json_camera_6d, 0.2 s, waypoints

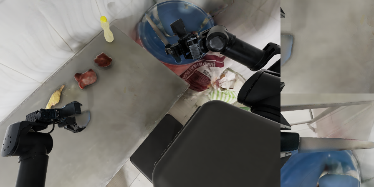R 168 -249 808, -30 -24 92, 83 -54 13, 41. L -279 114 712, 43 12 89, 25 94 -25, 101. Camera 763, 0 -25 -97
{"right": {"position": [0.168, -0.249, 0.808], "rotation": [-0.470, -0.804, -0.363, 0.830, -0.543, 0.129], "gripper": 0.041}, "left": {"position": [-0.279, 0.114, 0.712], "rotation": [0.866, -0.333, -0.374, 0.251, 0.935, -0.250], "gripper": 0.101}}

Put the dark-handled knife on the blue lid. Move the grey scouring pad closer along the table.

{"right": {"position": [0.184, -0.271, 0.830], "rotation": [-0.395, -0.847, -0.357, 0.879, -0.461, 0.120], "gripper": 0.020}, "left": {"position": [-0.290, 0.118, 0.712], "rotation": [0.866, -0.333, -0.373, 0.253, 0.935, -0.249], "gripper": 0.102}}
